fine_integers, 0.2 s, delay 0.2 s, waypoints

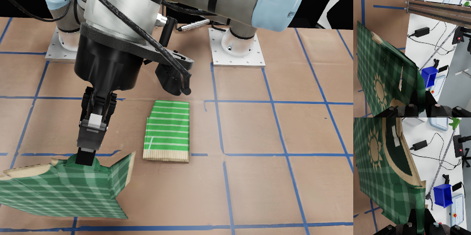R 740 -338 487, 57 1 -82, 81 -14 56, 12. L 738 -97 488, 58 -31 -75, 81 15 57, 11. Camera 860 6 810, -50 7 -86, 3 100 7
74008,-33780,48689,20155,17611,6353,1166,73778,-9690,48846,16841,17666,2502,1144

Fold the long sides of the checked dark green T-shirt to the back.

74160,-33776,48534,20179,17625,6319,3,73969,-9639,48590,16966,17755,2413,3
